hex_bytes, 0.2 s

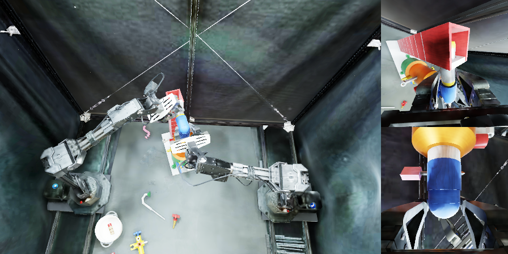R 6 851 419, -27 46 85, -95 -1 -30, 45. L -15 850 486, 62 70 36, 68 -71 21, 36. Camera 1226, 4 90 44, 100 -4 0

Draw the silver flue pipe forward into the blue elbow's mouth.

80080080080080080052C7E88037EE7EA7F88117BF
